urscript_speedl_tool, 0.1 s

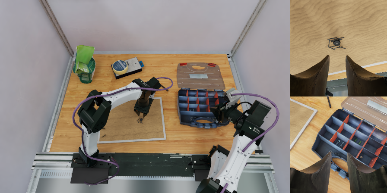R 310 744 359, -46 40 80, 87 -1 50, 29. L -33 905 398, 3 100 6, 92 0 -38, 26. Camera 969, -2 87 49, 100 2 0

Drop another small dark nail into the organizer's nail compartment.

speedl(in_tool([0.000, 0.000, 0.000, 0.00, 0.00, 0.00]), a=5) # right
rq_move(169) # right
speedl(in_tool([0.000, 0.004, 0.009, 0.00, 0.02, 0.01]), a=5) # left
rq_move(178) # left
